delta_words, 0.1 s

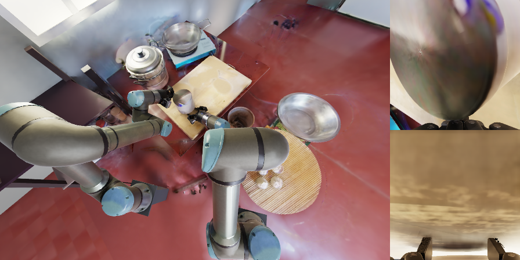R -106 811 453, -59 52 61, -72 0 -70, 60. L -211 738 544, 41 72 56, -52 69 -50, 0. Camera 1029, -9 93 37, 99 10 0

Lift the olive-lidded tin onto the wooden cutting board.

R right 6 down 1 near 7 tipaway 0 L left 2 away 2 tipaway 0 open 1
